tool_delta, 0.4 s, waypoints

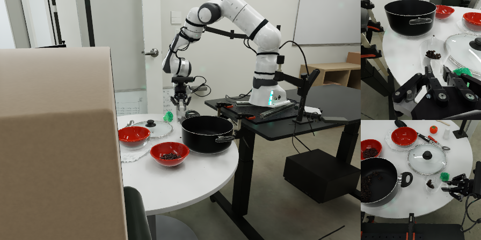R 9 477 1430, 7 53 -85, -100 -2 -10, 26. Camera 552, 0 36 93, 100 0 0

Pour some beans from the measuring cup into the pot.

R498498501502498502480
